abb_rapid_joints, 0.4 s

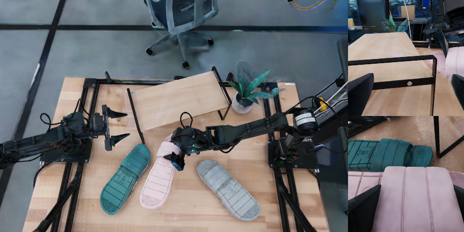R joints 7 104 68 -3 5 27, -31 41 139, 1 78 -63, 91 -27 -31, 66. L joints 21 5 0 2 7 3, 60 220 171, 22 -97 -7, -97 -22 -5, 80. Camera -298 13 1031, 42 1 -91, 3 -100 0
T_ROB_R: MoveAbsJ [6.6,103.9,67.8,-3.5,5.0,27.0], vmax, fine, tool0;
T_ROB_R: g_MoveTo 66.3;
T_ROB_L: MoveAbsJ [20.9,5.0,-0.2,1.7,6.9,2.9], vmax, fine, tool0;
T_ROB_L: g_MoveTo 79.8;

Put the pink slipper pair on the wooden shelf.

T_ROB_R: MoveAbsJ [1.3,96.2,78.2,-23.8,-0.3,19.6], vmax, fine, tool0;
T_ROB_R: g_MoveTo 49.9;
